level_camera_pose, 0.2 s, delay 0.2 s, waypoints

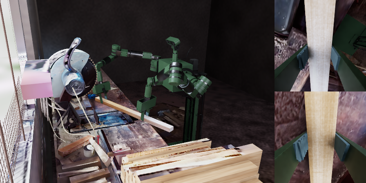R -278 766 1872, 15 98 -14, -69 0 -72, 43. L 53 765 1557, -10 99 10, 69 0 73, 43. Base. Head 0 28. Camera 787, 0 34 94, 100 0 0
R431691718515598486431500428043 L513691639490599510569500573043 B500500500 E500500

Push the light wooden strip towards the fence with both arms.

R428691718514598484424500435000 L503691632491599511576500565000 E500499
